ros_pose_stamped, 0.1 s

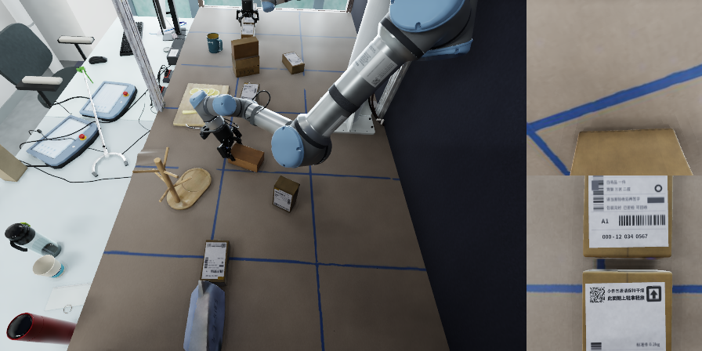R 564 -757 77, 0 0 -100, -100 1 0, 88. L 539 323 36, -47 18 -87, -36 -93 0, 85. Camera 408 1111 1003, 1 -57 -82, -100 -3 1
right_pose: {position: {x: 0.5644, y: -0.7569, z: 0.0772}, orientation: {x: -0.705, y: 0.709, z: 0.000, w: 0.001}}
right_gripper: {position: 0.0878}
left_pose: {position: {x: 0.5392, y: 0.3230, z: 0.0358}, orientation: {x: -0.950, y: 0.176, z: 0.255, w: 0.047}}
left_gripper: {position: 0.0851}

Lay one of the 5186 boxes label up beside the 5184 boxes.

right_pose: {position: {x: 0.5644, y: -0.7569, z: 0.0772}, orientation: {x: -0.705, y: 0.710, z: 0.000, w: 0.001}}
left_pose: {position: {x: 0.5381, y: 0.3223, z: 0.0442}, orientation: {x: -0.950, y: 0.176, z: 0.254, w: 0.047}}
left_gripper: {position: 0.0455}
